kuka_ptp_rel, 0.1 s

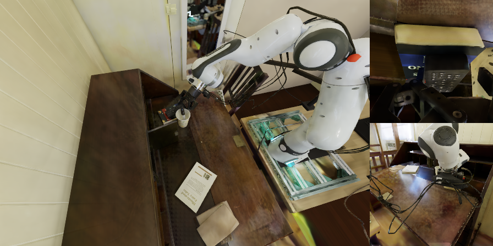R joints -60 31 14 -112 64 140 -120, 525 -406 55, 65 26 -72, -35 94 2, 77. Camera 637 126 746, -13 -51 -85, -97 23 1

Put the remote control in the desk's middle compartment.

PTP_REL {A1 -0.03, A2 -0.04, A3 -0.01, A4 -0.02, A5 -0.03, A6 -0.07, A7 -0.03}
GRIP(63.2)
